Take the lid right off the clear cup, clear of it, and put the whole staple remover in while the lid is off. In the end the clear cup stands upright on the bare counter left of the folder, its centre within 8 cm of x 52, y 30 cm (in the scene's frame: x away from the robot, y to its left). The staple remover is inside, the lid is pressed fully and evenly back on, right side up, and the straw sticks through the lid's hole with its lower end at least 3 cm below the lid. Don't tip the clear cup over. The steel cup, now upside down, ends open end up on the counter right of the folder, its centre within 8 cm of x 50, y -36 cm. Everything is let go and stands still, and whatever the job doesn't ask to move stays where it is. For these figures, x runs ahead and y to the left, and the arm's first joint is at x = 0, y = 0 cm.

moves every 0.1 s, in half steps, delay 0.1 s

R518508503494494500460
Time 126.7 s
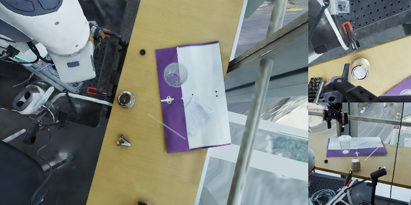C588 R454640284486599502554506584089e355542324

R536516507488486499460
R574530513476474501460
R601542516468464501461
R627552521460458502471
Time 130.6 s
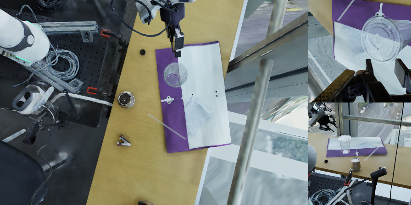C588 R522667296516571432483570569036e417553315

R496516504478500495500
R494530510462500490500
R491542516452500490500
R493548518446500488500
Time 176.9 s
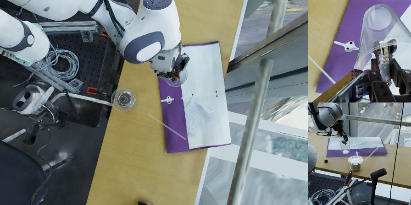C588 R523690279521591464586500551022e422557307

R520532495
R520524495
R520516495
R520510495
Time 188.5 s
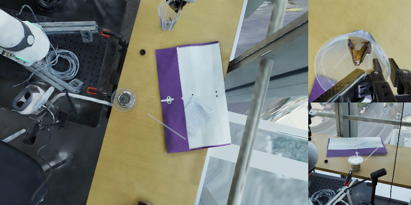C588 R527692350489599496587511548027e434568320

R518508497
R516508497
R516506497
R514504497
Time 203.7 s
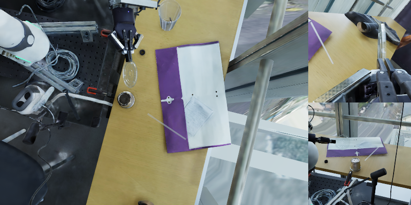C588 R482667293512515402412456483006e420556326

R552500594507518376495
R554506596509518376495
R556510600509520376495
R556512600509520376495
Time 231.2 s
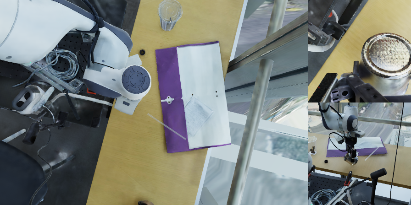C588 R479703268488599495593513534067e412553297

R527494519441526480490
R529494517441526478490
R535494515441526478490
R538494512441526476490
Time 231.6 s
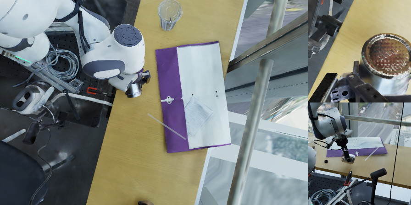C588 R480703273495595468597512520067e413551306

R540496506439526475490
R540502498439524479490
R542508492441522482490
R547514486453516484490
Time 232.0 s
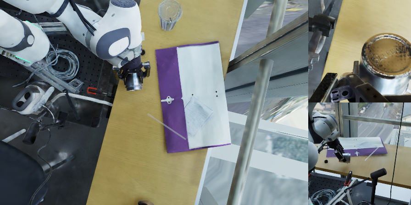C588 R481703277499584445600505506067e416553314

R547520482461512486490
R543524476470506491490
R541524472476504493490
R539524474482502495490
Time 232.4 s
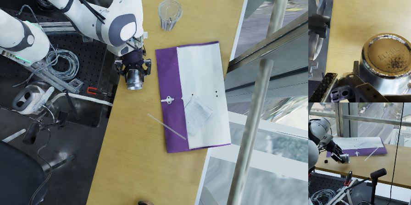C588 R482706278499577436600502501067e422556318

R539522476484500495490
R537514478484500497490
R537506482486498495490
R537500484486498495490
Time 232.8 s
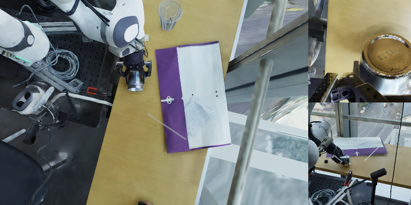C588 R482709277498576435600502500067e425559319

R535498483488498496490
R535496483488498496490
R533496481488500496490
R533496483488500496490
R533496483488498498490
R533496483488498498490
R533496483488498498490
R533496483488498498490
R533496483488498498490
R533496483488498498490
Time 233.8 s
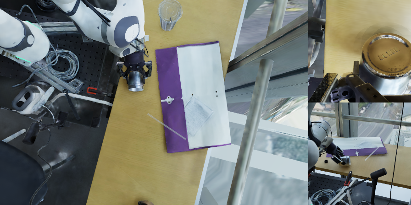C588 R483709276499575434600502500067e426559319

R531498487490498498490
R520502491494500498490
R510504494
R504502496
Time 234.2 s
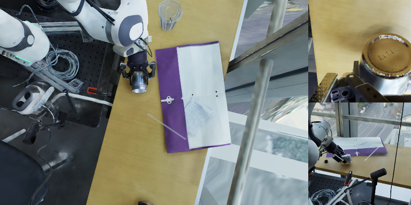C588 R487709275500573431600501501067e427561320

hold
hold
hold
hold
R498500500498500498522
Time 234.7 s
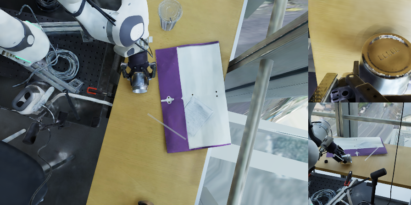C588 R487709275500572431600501501067e427561320

R496500502498500500522
R496502504500500500522
R496502504500500500513
R495488514512500501500
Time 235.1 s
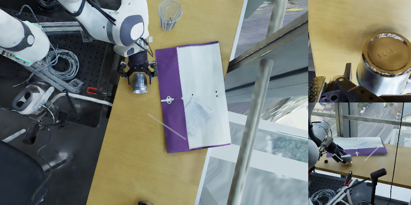C588 R487709275500572430600500501089e427561320

R495474526524500501500
R495462532546500500500
R491452532564500501500
R485450519576498501500
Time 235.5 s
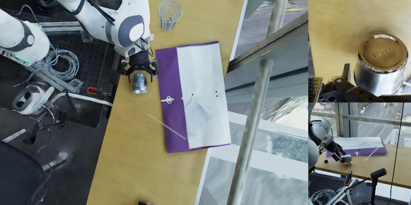C588 R488707278499580441600501500089e424558317

R484452507580498499500
R486458501580496497500
R488466499578494495500
R492476500572494495500
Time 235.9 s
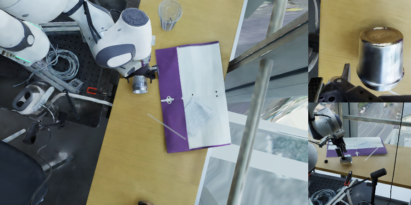C588 R487702276496598480600503498089e415553305

R496480504556494494500
R500484500556494492500
R502486496560494493500
R504488492568496495500
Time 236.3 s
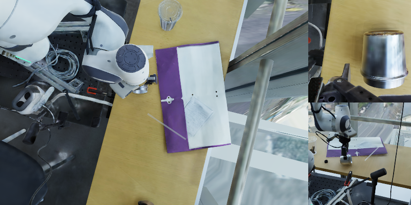C588 R485701277498600506600502499089e411552297

R511494484572496495500
R515502483576498495500
R521512483578498493500
R527516485578500493500
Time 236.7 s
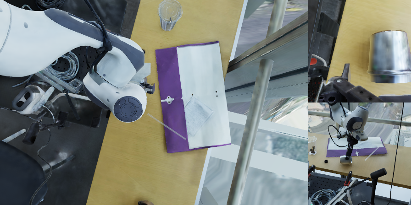C588 R483700274496591540600504500089e411557286

R531518485576500491500
R533518487574502491500
R534520497558502490500
R534522505544502490500
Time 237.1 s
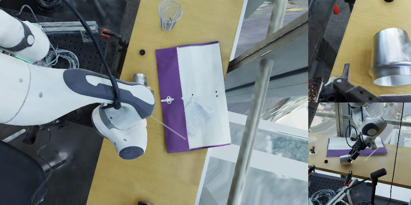C588 R483703272496573569600504502089e414567272

R531522517526502491500
R529516525516502491500
R525510529510502492500
R521506527506502492500
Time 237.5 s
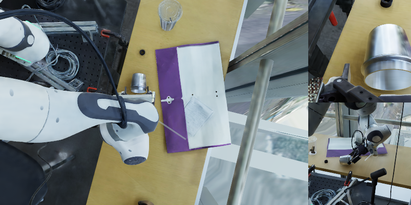C588 R484708276496565576600504502089e416575266

R519508523504504492500
R517510521502504492500
R515510515500504492500
R514506507500504492500
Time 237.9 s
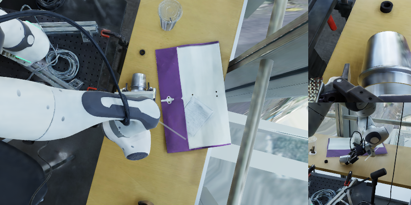C588 R485710279495564577600504503089e417577265

R514502503498506492500
R514500499498506492500
R514498499498506492500
R512498499498506492500
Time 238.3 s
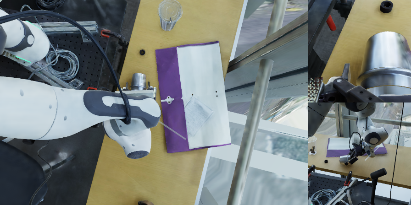C588 R485710280495564577600504503089e418577265

R512498499498506492500
R512498501498506492500
R512498501500504492500
R510498500500504492500
R510498500500504492500
R510498500500504492500
R510498500500504492500
R512498501500506492500
R510498498498504494500
R506498498
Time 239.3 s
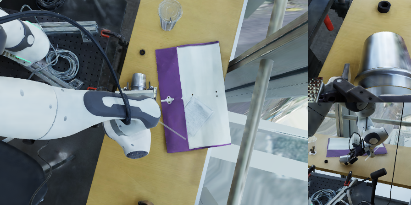C588 R486710280497564577600502502089e418577265

R504496498
R502496498
R502496498
R502496498
R502496498
R502496498
R502496500
R500494500
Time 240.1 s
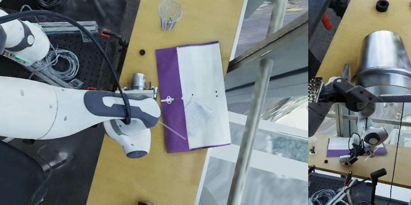C588 R487711280498564577600501502089e418577265

R498494500
R498494498
R498494498
R498494498500502498466
R498494498500502498466
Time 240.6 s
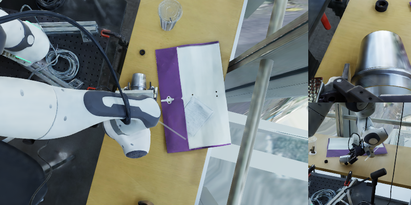C588 R487711280499564577600500501081e418577265

R496494500500502500469
R496494500500500500480
R498494500500500500482
R498494500500500500482
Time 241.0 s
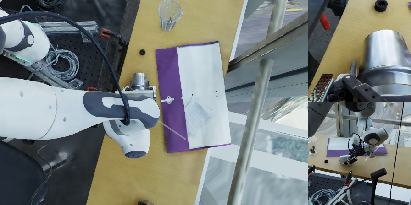C588 R487711280499564577600500501074e417576266

R498494500500500500482
R498494500
R498494500
R498494500
R496494500
R496472498492500500490
R498452498486500499490
R495418486468502501490
R491390476452504504490
R481398437438508509490
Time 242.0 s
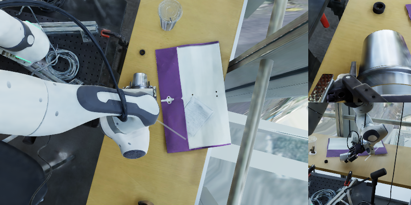C588 R488701276502574568600498500074e413567273

R468416405427512515490
R455450370425516517490
R452478352427518517490
R453496342429520517490
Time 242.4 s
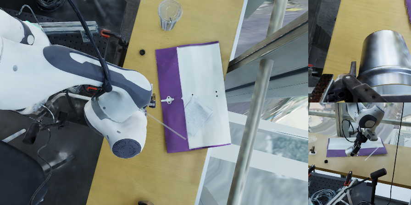C588 R483693258500593537600503493074e408556283

R459504340431522517490
R465504340431522517490
R471502343431522515490
R473500343431522515490
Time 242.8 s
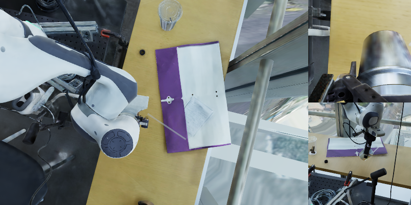C588 R477693233495600503598506481074e407554287

R475498341431522513490
R477500339431520513490
R479504337431520513490
R488516351439518511490
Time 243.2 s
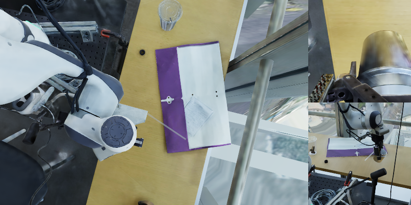C588 R470692211487595471595503469074e411556288

R498524364445516512490
R508544398460510508490
R515558425472506507490
R520568449482502505490
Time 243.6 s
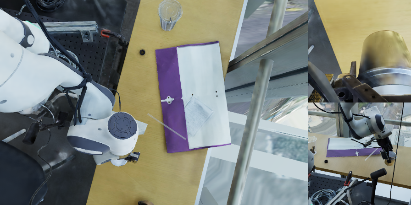C588 R468696200482589458593501463074e418560287

R520570461486500503490
R519556465488498503490
R519544469490496504490
R519530471490496504490
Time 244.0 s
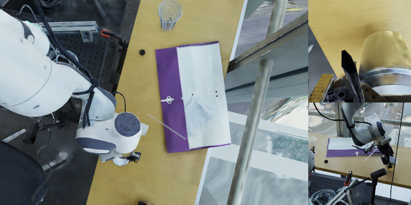C588 R468706199481588456593501462074e424566286

R519522473490496502490
R517514473490498502490
R517508475490498502490
R517504475492496504490
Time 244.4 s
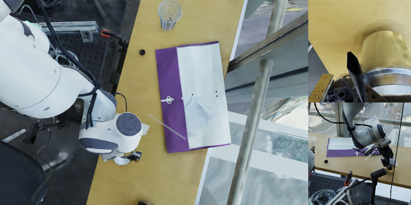C588 R468708199481588456592501462074e426568285

R517502477492496504490
R515500477492496504490
R515502479492496504490
R513502479492496504490
R513502479492496504490
R513502479492496504490
R513502479492496504490
R513502479492496504490
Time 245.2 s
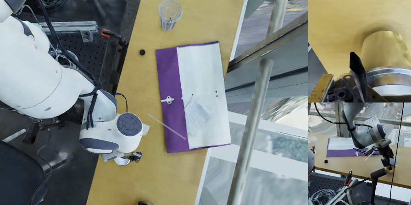C588 R468708198481587455593501462074e426569285

R513502481492498502490
R511502486
R506502492
R502500494
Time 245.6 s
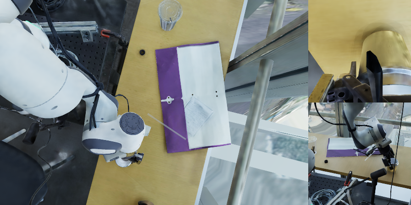C588 R470709196481586453593500463074e428570285

R500500496
hold
hold
hold
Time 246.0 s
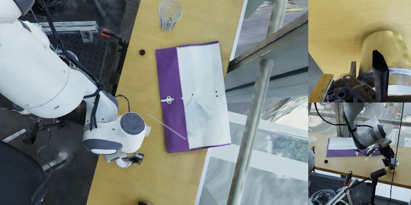C588 R470709196481586452593500463074e428571285

hold
R500498500500500500516
R498500502500500500516
R498500502500500500516
R498500502500500500507
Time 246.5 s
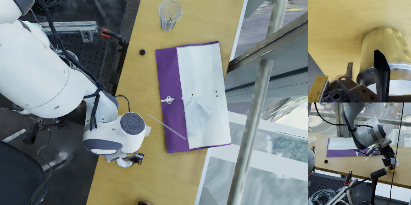C588 R470709195481586452593500463090e428571285

R500490508
R501480514
R503468520
R505460526
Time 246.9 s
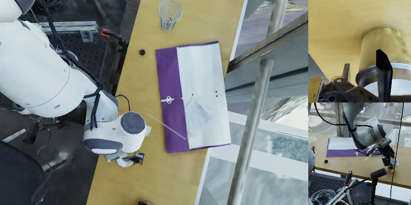C588 R471708196481585451593500464089e428570286

R501452530
R495450534
R489444536
R485440535504504504500
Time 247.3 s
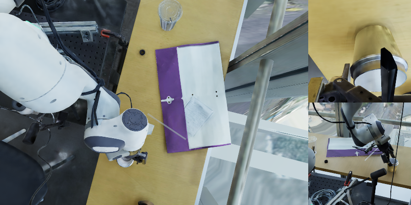C588 R474703198483585450593498465089e426567288

R484420537504502504500
R484400537506502504500
R490398544514510503460
R494402548522518501460
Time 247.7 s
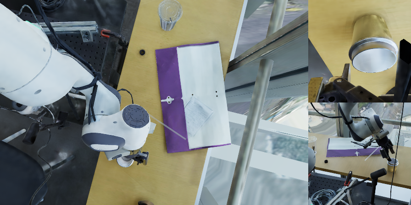C588 R475690200482585451592497461081e421561291

R506432556536534496460
R518458557548546490460
R528480551557552484460
R538490544559554478469
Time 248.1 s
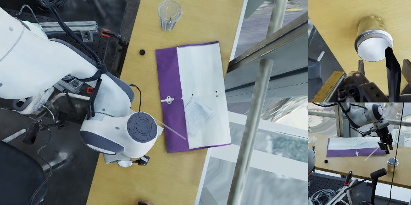C588 R477683206479593470582500443045e417558291

R544496540559554472479
R550500540559554468489
R554500542558552464500
R558498544556552458500
